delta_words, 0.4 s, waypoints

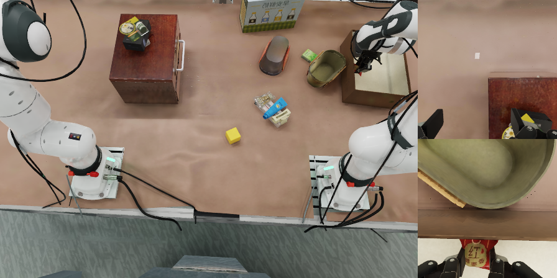R 710 1016 727, 2 100 -2, 15 2 99, 33. L -409 686 895, -4 100 8, 100 4 -3, 88. Camera 1080, 0 94 34, 100 0 0

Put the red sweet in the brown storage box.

R right 3 down 23 away 12 tipaway 1 tipleft 1 close 33
